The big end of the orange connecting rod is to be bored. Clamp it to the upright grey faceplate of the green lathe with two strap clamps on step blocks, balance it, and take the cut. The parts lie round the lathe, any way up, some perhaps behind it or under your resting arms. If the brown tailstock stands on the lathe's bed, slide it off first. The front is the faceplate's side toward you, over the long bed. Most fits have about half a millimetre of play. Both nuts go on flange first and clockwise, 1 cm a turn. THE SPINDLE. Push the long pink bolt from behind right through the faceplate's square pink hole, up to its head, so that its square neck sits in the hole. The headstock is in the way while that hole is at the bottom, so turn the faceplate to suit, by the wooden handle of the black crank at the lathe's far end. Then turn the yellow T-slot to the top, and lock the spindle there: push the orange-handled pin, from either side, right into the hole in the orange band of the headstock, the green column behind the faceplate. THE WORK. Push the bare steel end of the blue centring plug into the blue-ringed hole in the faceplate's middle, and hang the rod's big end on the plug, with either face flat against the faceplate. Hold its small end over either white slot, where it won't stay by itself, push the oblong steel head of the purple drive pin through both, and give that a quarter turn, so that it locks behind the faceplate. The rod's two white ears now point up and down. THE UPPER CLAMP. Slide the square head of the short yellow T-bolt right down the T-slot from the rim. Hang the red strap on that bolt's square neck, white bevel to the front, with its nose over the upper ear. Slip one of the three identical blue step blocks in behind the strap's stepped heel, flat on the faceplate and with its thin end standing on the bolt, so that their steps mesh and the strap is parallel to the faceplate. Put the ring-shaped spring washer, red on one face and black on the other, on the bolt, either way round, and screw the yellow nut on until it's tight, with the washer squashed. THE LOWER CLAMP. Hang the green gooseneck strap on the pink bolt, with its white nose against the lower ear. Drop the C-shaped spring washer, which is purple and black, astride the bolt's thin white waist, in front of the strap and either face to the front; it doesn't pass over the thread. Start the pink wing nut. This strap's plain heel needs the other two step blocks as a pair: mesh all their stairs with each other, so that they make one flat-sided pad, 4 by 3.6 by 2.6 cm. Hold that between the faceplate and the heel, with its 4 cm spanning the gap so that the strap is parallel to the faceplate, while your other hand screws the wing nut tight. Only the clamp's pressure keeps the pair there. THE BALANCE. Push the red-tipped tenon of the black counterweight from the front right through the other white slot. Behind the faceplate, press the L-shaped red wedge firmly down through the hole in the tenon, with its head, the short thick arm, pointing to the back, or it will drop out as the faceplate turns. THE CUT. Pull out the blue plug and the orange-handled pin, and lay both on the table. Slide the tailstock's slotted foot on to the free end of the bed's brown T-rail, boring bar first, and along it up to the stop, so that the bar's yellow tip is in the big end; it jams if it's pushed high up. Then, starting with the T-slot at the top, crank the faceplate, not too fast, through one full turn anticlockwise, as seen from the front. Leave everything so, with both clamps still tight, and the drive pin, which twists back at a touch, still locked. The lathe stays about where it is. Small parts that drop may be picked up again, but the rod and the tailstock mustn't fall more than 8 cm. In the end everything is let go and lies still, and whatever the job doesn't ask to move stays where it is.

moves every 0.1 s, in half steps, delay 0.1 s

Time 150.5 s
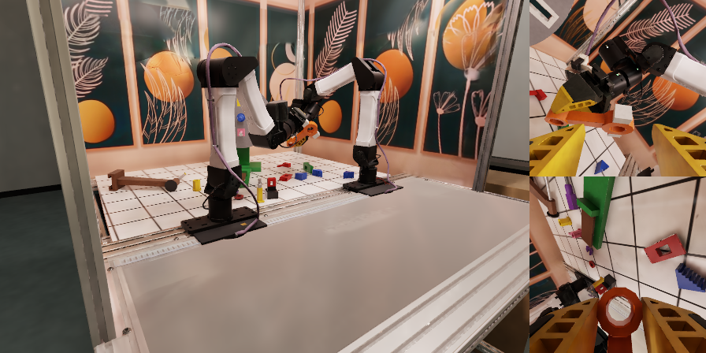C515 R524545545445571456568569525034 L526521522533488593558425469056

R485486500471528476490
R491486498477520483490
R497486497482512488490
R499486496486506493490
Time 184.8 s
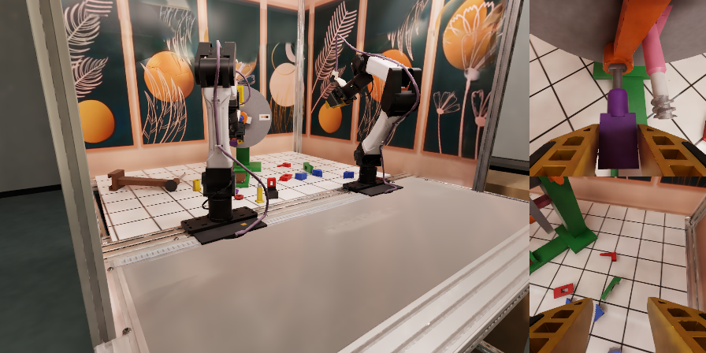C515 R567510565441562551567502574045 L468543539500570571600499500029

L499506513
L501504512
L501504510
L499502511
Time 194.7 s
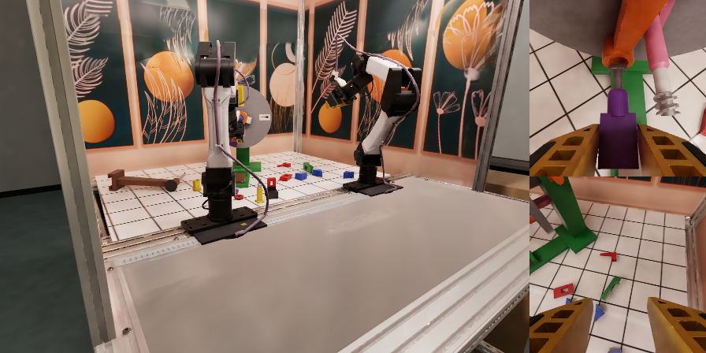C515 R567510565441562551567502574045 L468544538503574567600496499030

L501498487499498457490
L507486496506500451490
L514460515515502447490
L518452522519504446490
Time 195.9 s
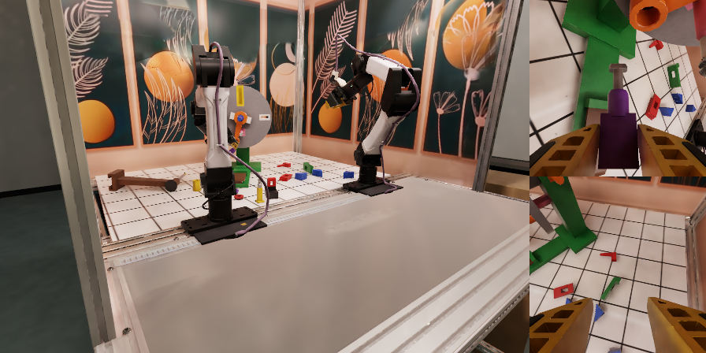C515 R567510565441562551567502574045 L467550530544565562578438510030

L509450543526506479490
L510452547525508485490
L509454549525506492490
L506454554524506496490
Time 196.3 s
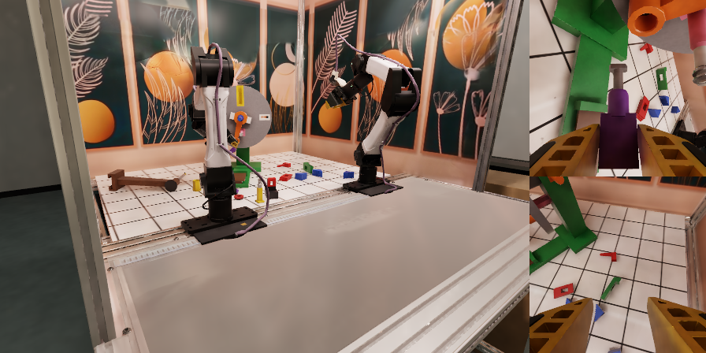C515 R567510565441562551567502574045 L467550531550560562571431510030

L503448553526506497490
L501444551527506499490
L500438549529506499490
L502438549529506499490
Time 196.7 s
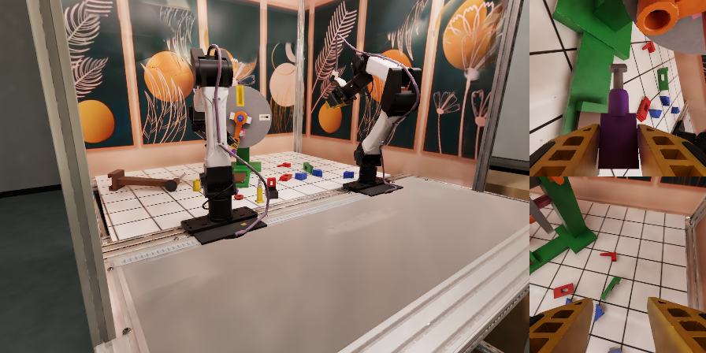C515 R567510565441562551567502574045 L467552532550561561570430511030

L502440547529506499490
L502440547529506499490
L500446541527504499490
L502460531521504501490
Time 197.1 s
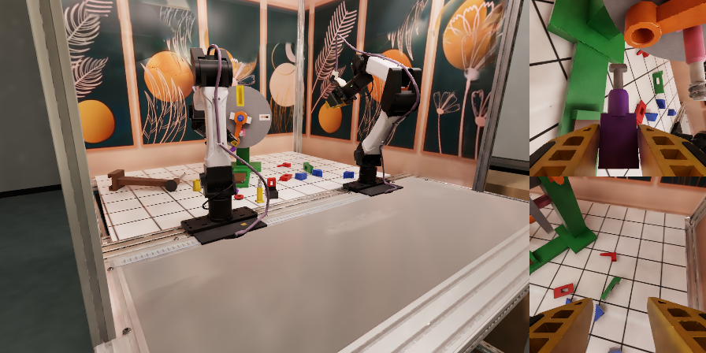C515 R567510565441562551567502574045 L467548535551557564570429507030

L503478518513502501490
L502490510506502500490
L501496506
hold
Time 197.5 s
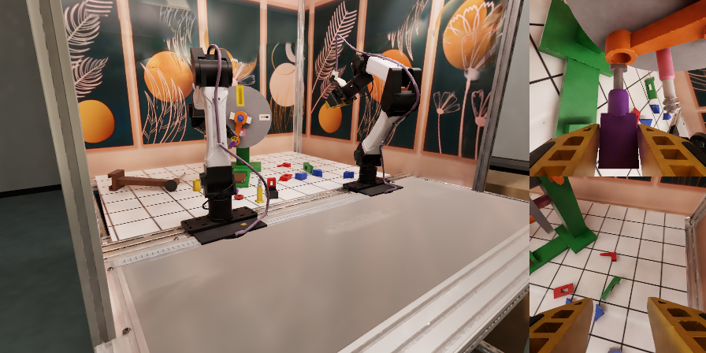C515 R567510565441562551567502574045 L467544538552552567570428501030

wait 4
L500498500
L502496500
hold
hold
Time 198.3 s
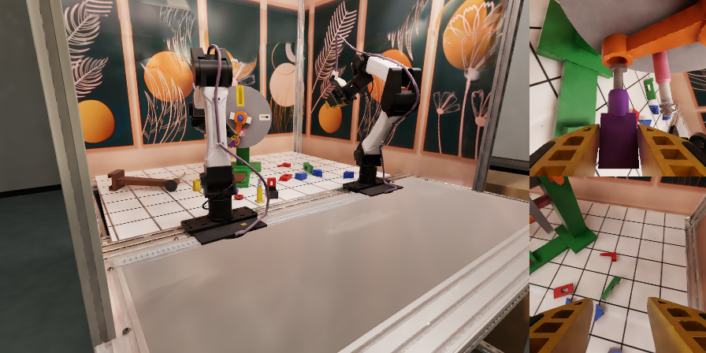C515 R567510565441562551567502574046 L467544538553552567570429500030

L500502498
L498502500
hold
L499504502
L499506502
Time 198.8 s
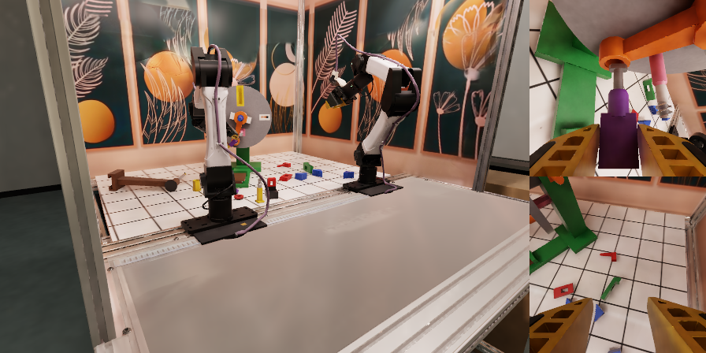C515 R567510565441562551567502574046 L468543539553551568570429499030

L499508504
L499508504
L500508506
L499508511
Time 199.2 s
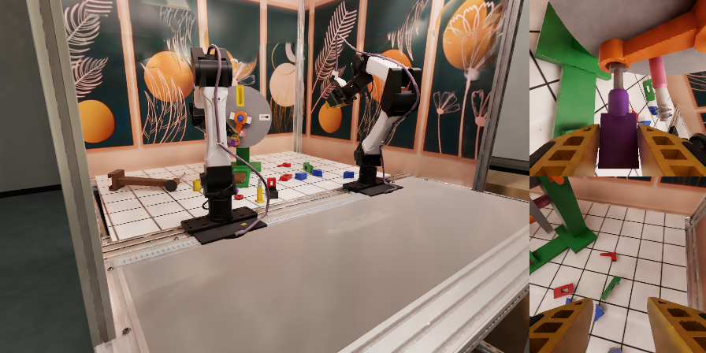C515 R567510565441562551567502574046 L468543539553551568570429499030

L500508516
L500500500500500500490
L500500500500500500490
hold
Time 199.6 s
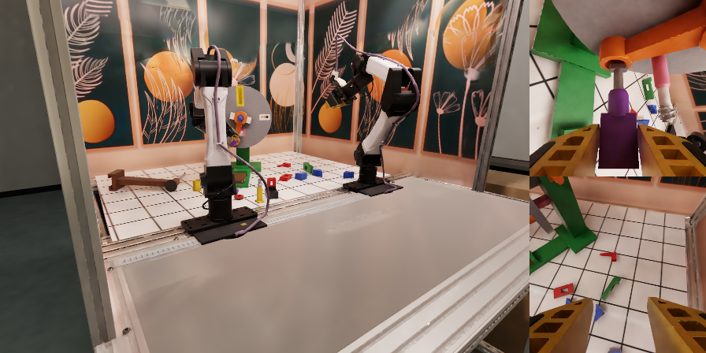C515 R567510565441562551567502574046 L468544539554552566569427501030

hold
L500498498502498501490
L499500496505496503490
L495500497505496503490
L491500496505496503490
L491500496
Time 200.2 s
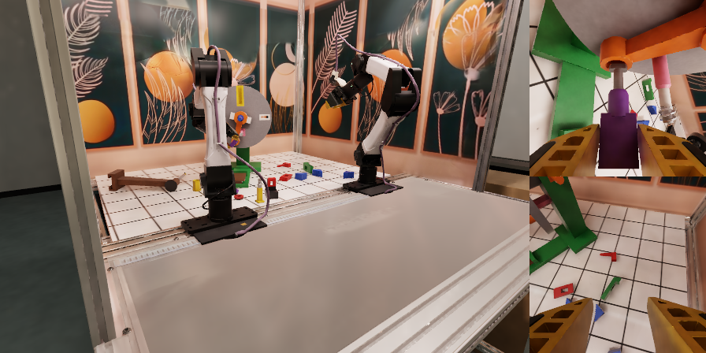C515 R567510565441562551567502574046 L468544540554551567568427501030

L491500496
L493500496
L493500496
L493500496
L493498496
L495496495
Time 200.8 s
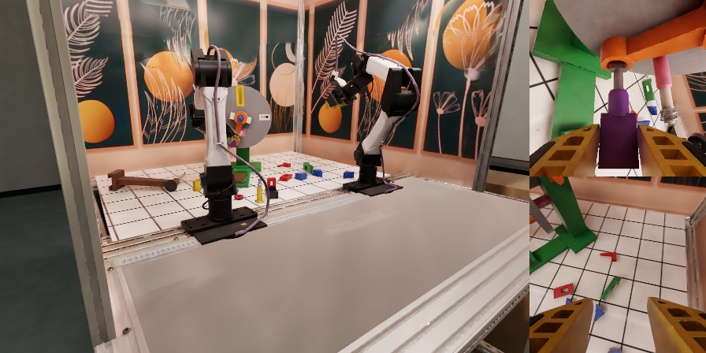C515 R567510565441562551567502574046 L468544540554551567569427500030

L497496497
L497496497
hold
hold
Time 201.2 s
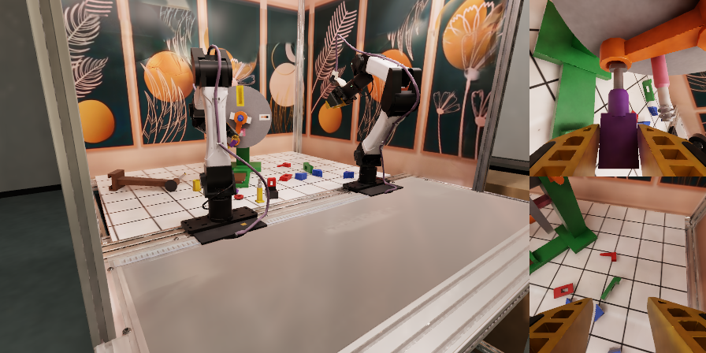C515 R567510565441562551567502574046 L468543539553551568569428500030

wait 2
L500504498498498499490
L500504498
L500504498
L500502500
hold
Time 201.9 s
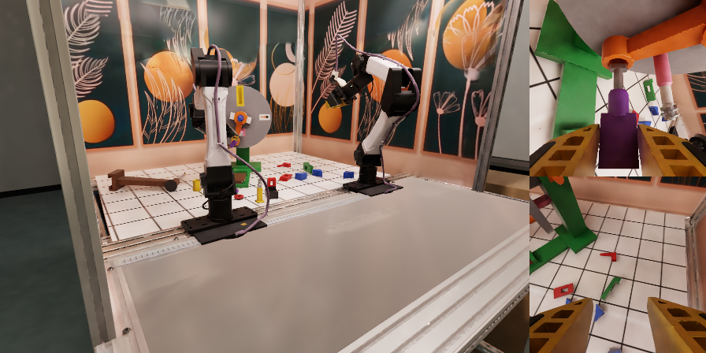C515 R567510565441562551567502574046 L468544539553551568569428500029

hold
hold
hold
L503500503498502500490
L504500507
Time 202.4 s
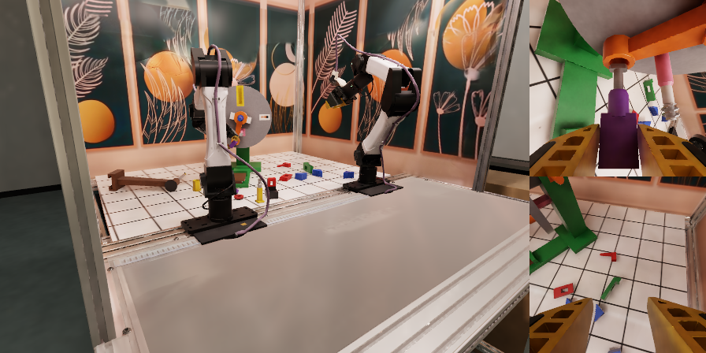C515 R567510565441562551567502574046 L468544539553551568569428501029

L504500507
L504500509
L503498514
L502498516
L501498520
L502500524
L503504526
L501506529
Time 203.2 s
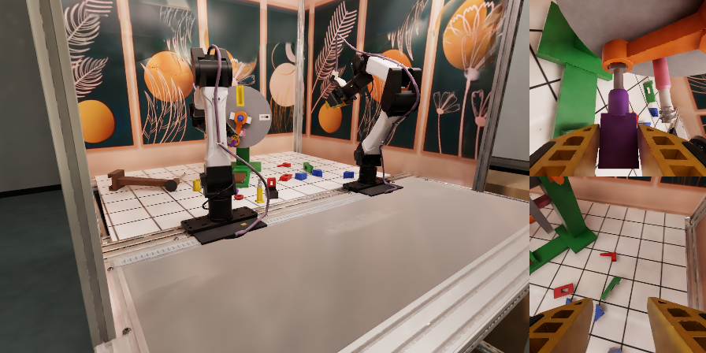C515 R567510565441562551567502574046 L467543540552551568569428501029

L503504526
L502504524
L504504522
L505504519
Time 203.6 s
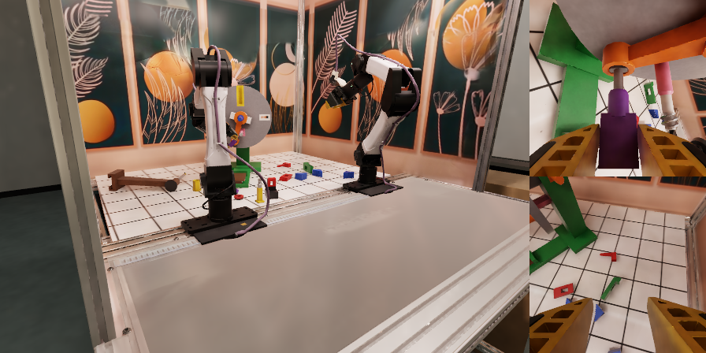C515 R567510565441562551567502574046 L467544541552552568569428502029

L505504519
L505504519
L505504513
L505504505
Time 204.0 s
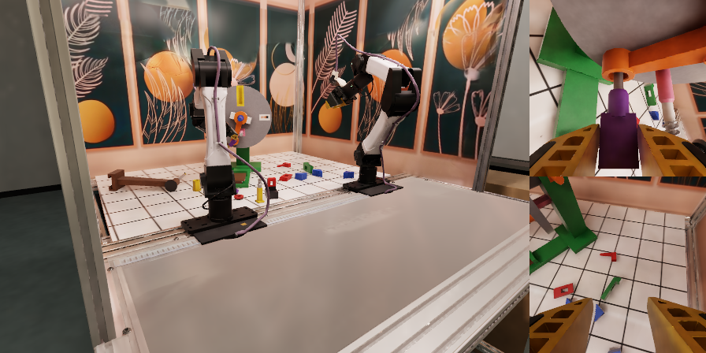C515 R567510565441562551567502574046 L467544543552552568569428502029

L506504500
L504504499
L504504499
L501504498
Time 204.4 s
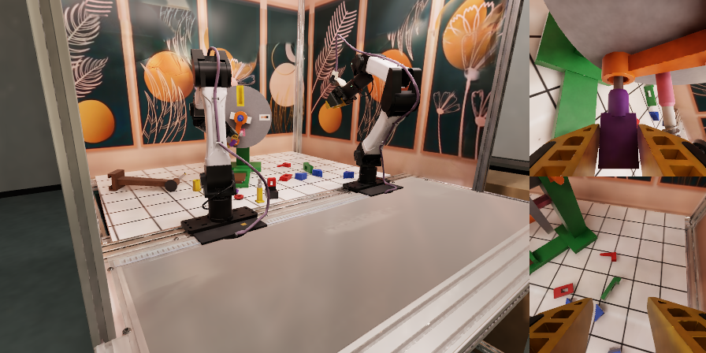C515 R567510565441562551567502574046 L467544544552552568569428502029

L501502498
L501504498
L501504498
L501502498
L501502498
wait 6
L479494499500500515490
L454486499501498529490
L436474502501496543490
L428466502503496551490
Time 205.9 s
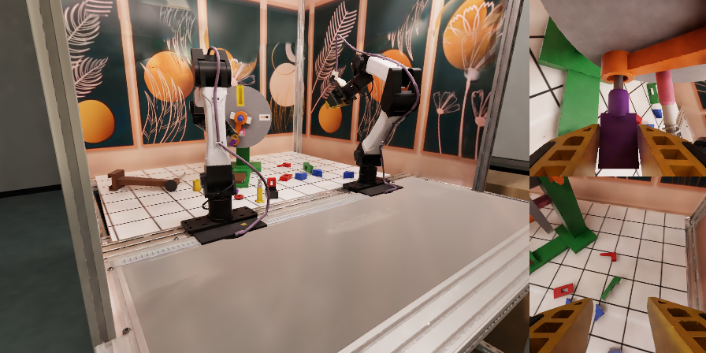C515 R567510565441562551567502574046 L466543543550556566573432502029

L426454502504496557490
L432448501505498559490
L440440499505500559490
L446432497505500559490
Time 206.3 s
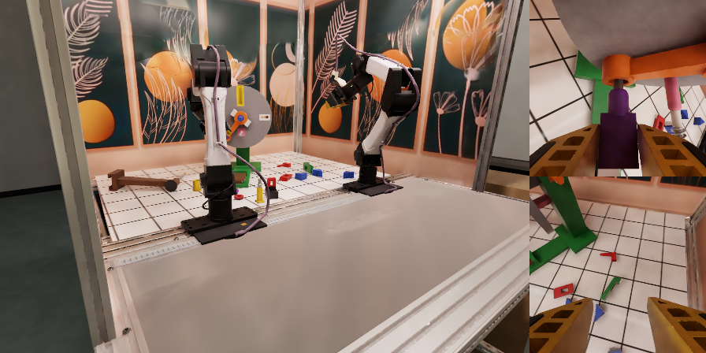C515 R567510565441562551567502574046 L458538544535567565587451502029

L452426498507498558490
L456420497507498560490
L466416496507496560490
L472408495508496562490
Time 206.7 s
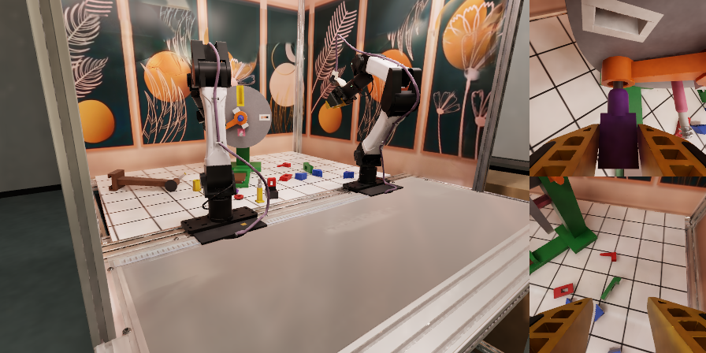C515 R567510565441562551567502574046 L452530545519574564597475501029

L478424495508496546490
L484440494510496531490
L488456495511498518490
L490462494509498512490
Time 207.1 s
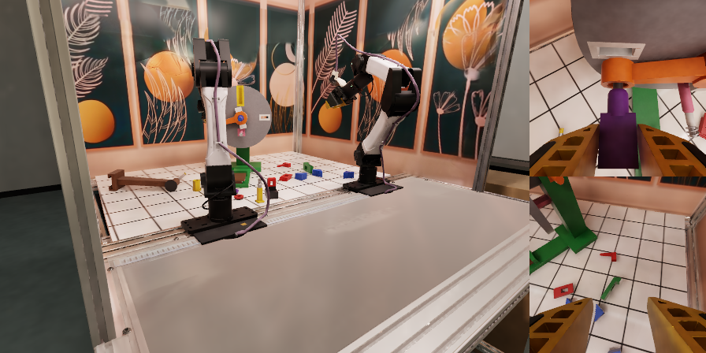C515 R567510565441562551567502574046 L450525545505577564600493500029

L490462494511496512490
L490462494511496510490
L490462494511496510490
L493468496510496506490
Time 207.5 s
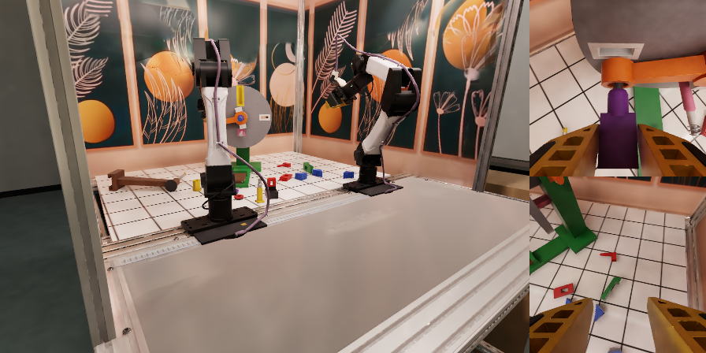C515 R567510565441562551567502574046 L450523544503577564600496500030

L494480500507496504490
L497494505
L498502507
L498502507
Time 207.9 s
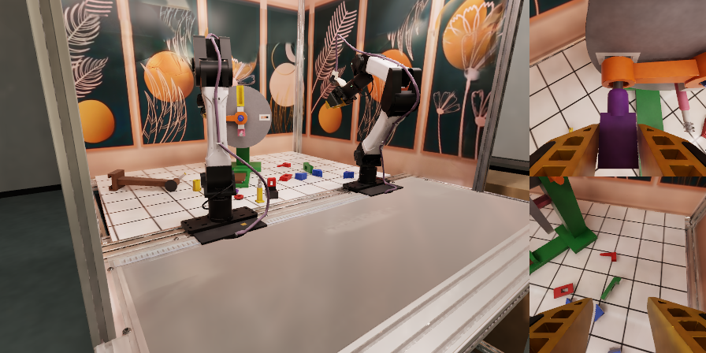C515 R567510565441562551567502574046 L449519543501575567600498501030

L498502507
L500502506
L500504506
L499504504
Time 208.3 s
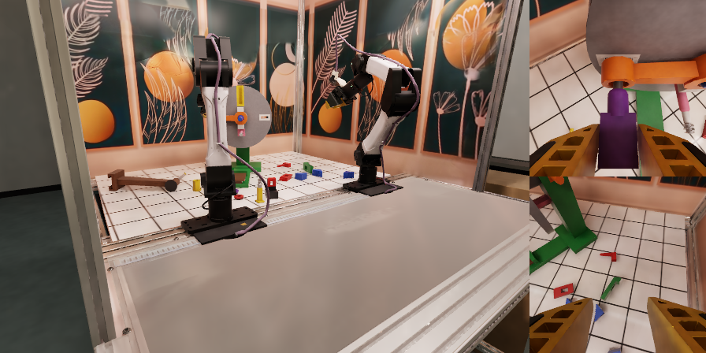C515 R567510565441562551567502574046 L449519544501574567600498501030

L499506502
L500508500
L500508500
L500508500
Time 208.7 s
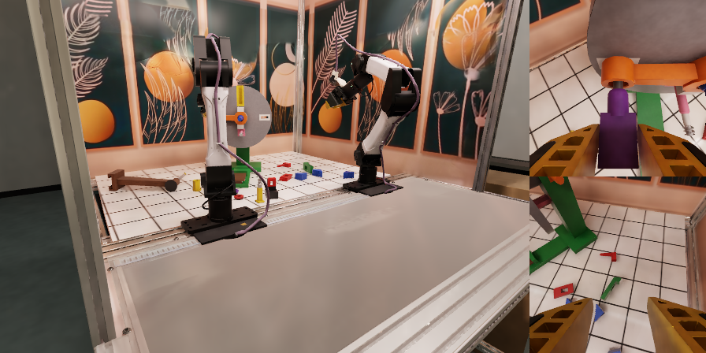C515 R567510565441562551567502574046 L449519544501573568600499501030

L500508498
L500508498
L500508498
L500504500
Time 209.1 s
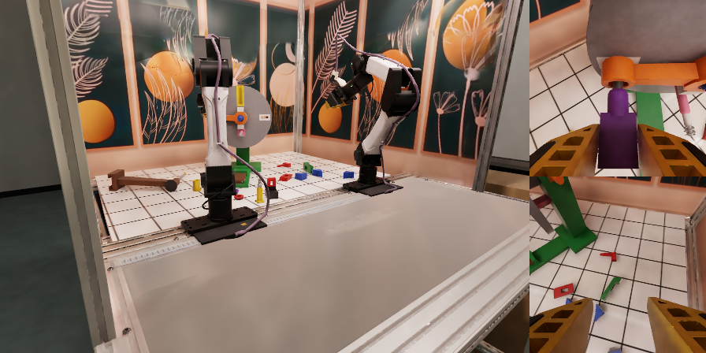C515 R567510565441562551567502574046 L449519544501574568600498501030

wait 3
L499502504499500502490
L499502504
L500502506
L500502508
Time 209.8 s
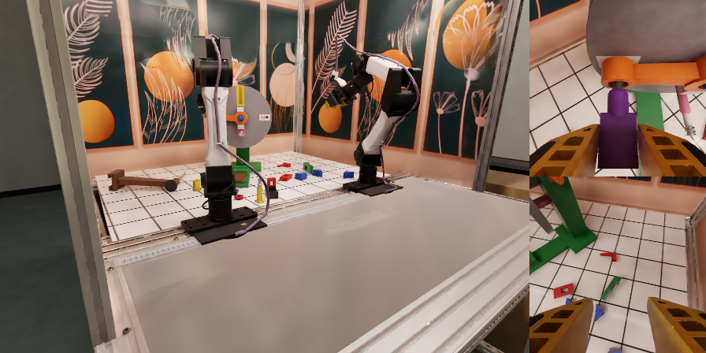C515 R567510565441562551567502574046 L449519544500574568600499501030

L498502509
L499502511
L499502513
L499502513
L500500515
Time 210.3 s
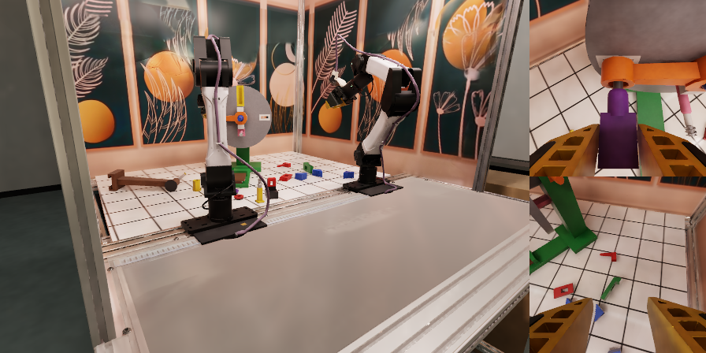C515 R567510565441562551567502574046 L449520544500574567600499501030

L498496517
L499494519
L499492519
L499492519
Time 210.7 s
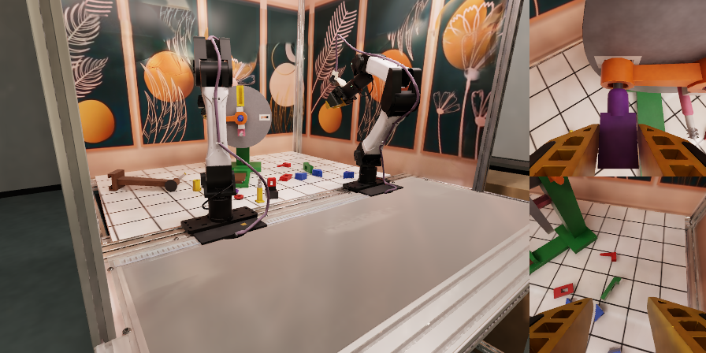C515 R567510565441562551567502574046 L450521545500575567600499501030

L499492519
L499492519
L499494519
L499492519
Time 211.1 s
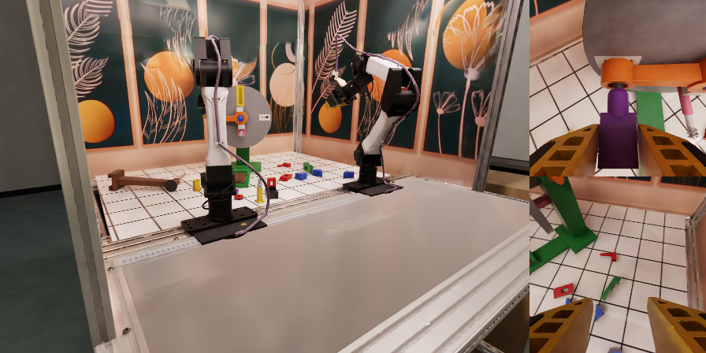C515 R567510565441562551567502574046 L450520545500575566600499501030

L499494519
L499494519
L500500500500500500490
hold
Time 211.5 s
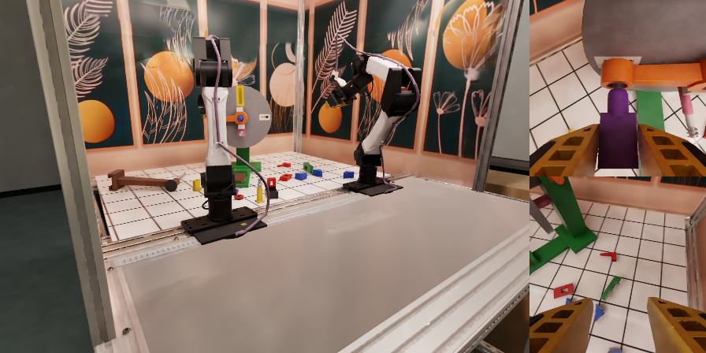C515 R567510565441562551567502574046 L450520545500576565600499501030

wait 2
L498500499504500499490
L495500495506502499490
L497500497506502499490
L497494497506502500490
L500486500508502500490
